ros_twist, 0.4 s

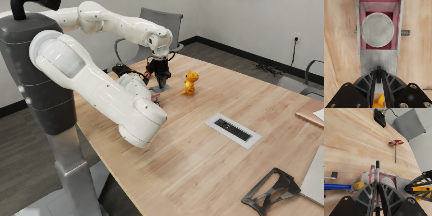R 382 -54 114, 61 53 -59, 75 -14 65, 5. L 510 -66 112, 2 0 -100, 16 99 0, 8. Camera -241 -856 752, 56 59 -58, 72 -69 0

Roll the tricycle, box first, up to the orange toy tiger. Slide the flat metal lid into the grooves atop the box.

right_twist: {linear: {x: 0.000, y: 0.000, z: 0.000}, angular: {x: 0.00, y: 0.00, z: 0.00}}
right_gripper: {position: 0.000}
left_twist: {linear: {x: -0.008, y: -0.001, z: -0.001}, angular: {x: 0.00, y: -0.01, z: -0.02}}
left_gripper: {position: 0.000}
